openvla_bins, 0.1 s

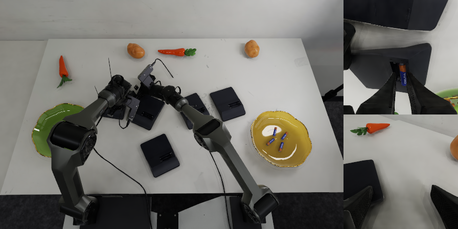R -179 -144 977, -77 -28 58, 54 -76 35, 93. L -247 -42 905, -31 25 92, -31 89 -34, 15. Camera 857, 0 -41 -91

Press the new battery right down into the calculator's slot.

128 128 128 128 128 128 239 128 128 127 128 128 128 37
